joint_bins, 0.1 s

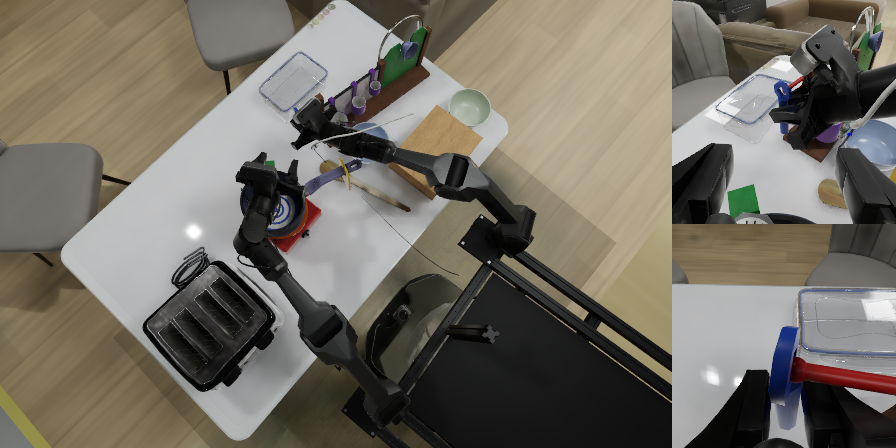R joints 20 137 -131 -33 31 42, 644 -129 171, 85 -4 -52, -3 -100 2, 16. L joints -10 141 -144 -61 61 65, 565 23 269, 45 -83 -33, -89 -45 -5, 60. Camera 216 227 1154, 16 -19 -97, -77 -64 0

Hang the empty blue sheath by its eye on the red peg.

128 128 128 128 128 128 0 128 128 128 128 128 128 178
